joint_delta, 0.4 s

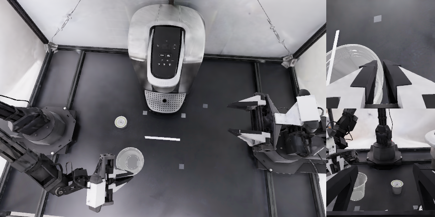R joints -1 -57 69 1 -17 -1, 4 -185 317, 0 100 9, 100 0 -1, 61. L joints -45 4 45 -88 -49 70, -151 98 115, 20 -85 -49, -94 -4 -33, 7. Camera -160 -18 786, 36 3 -93, 7 -100 0

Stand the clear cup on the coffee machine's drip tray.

L502491497497502508497
